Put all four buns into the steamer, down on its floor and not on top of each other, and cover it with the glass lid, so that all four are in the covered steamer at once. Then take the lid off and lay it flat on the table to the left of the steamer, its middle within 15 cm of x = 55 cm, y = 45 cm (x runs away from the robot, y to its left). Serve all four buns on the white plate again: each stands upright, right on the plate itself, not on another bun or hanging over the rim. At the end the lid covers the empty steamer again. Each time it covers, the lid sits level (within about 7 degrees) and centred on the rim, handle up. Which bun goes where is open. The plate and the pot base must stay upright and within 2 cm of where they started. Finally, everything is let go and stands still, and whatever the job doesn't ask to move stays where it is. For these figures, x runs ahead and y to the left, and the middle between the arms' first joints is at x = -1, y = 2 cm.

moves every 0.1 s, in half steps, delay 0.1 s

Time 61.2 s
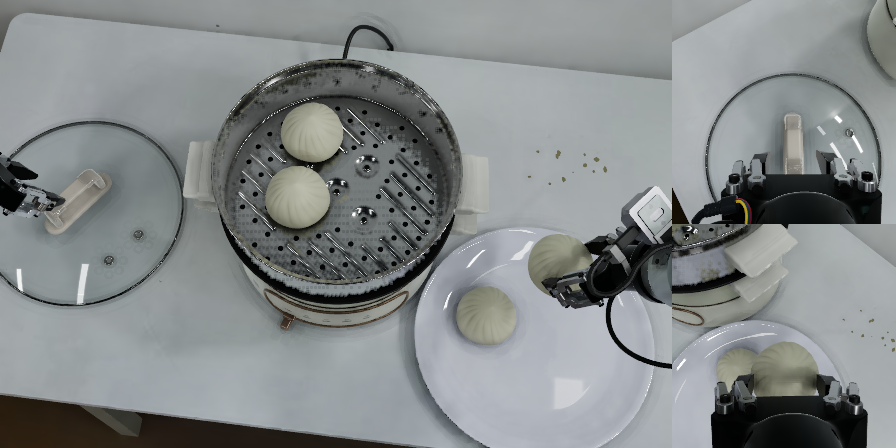C567 R567756341472590533575499566069e615625258 L405761371528591532575500434054e368628288

R508626483496492498500e483574548
R503602488496494498500e485568534
R496564496
R500544496
R496518498500500500521
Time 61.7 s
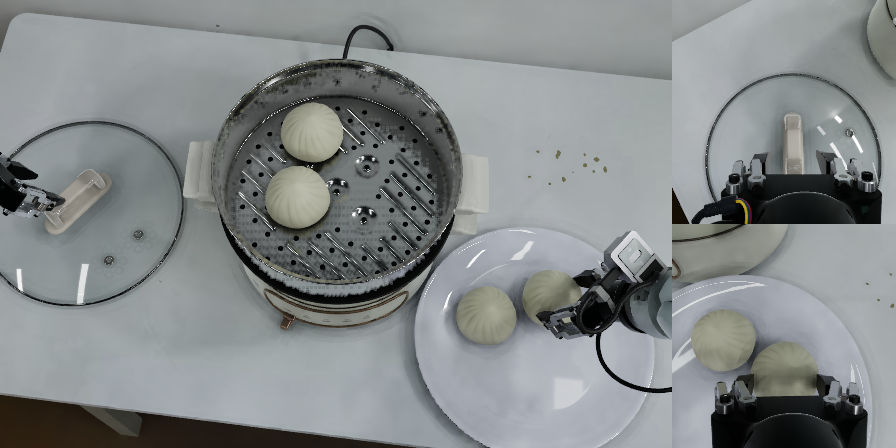C567 R570780339471591530572500569069e611639268 L405761371528591532575500434054e368628288

R498508498500500500521
R498500500500500500516
hold
hold
hold
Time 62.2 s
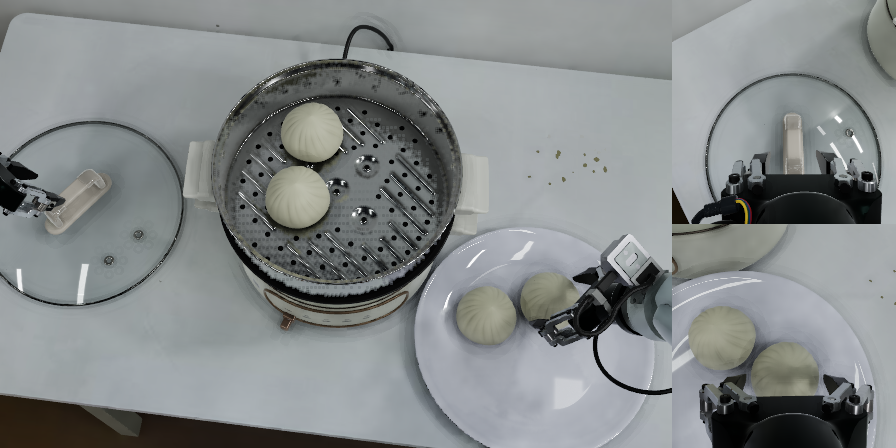C567 R570782339471591530572500569089e611639268 L405761371528591532575500434054e368628288

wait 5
R498476500
R498452500
R500408504502504500500
R500380502502506500500
R483358512502510502500e536452420
R471356513502512502500e530462425
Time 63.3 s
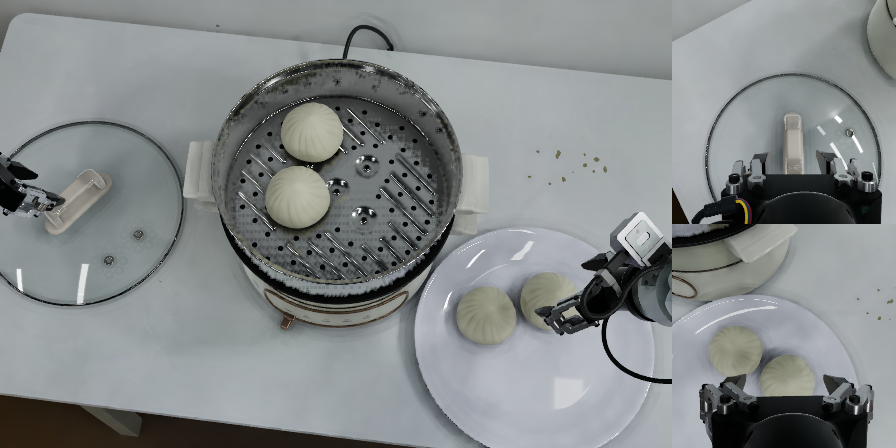C567 R568764338473592529574500567089e615631261 L405761371528591532575500434054e368628288

R442360522506512503500
R424372522506512503500
R398394522504510502500
R384412526502510502500e467454548
R366438524502508500500e446450578
